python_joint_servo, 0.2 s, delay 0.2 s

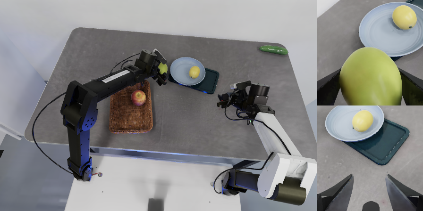R joints -6 76 48 -15 -26 -17, 373 -272 136, 68 36 -64, 39 -92 -10, 41. L joints -30 113 86 -11 1 20, 489 28 138, 65 -40 -64, -66 -71 -23, 69. Camera -91 1 848, 47 2 -88, 9 -100 2
right.servo_j([-0.113, 1.326, 0.838, -0.253, -0.447, -0.289])
right.gripper.move(0.041)
left.servo_j([-0.516, 1.980, 1.505, -0.196, 0.019, 0.343])
left.gripper.move(0.069)

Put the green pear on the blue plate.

right.gripper.move(0.042)
left.servo_j([-0.591, 2.387, 2.047, -0.309, 0.074, 0.246])
left.gripper.move(0.029)
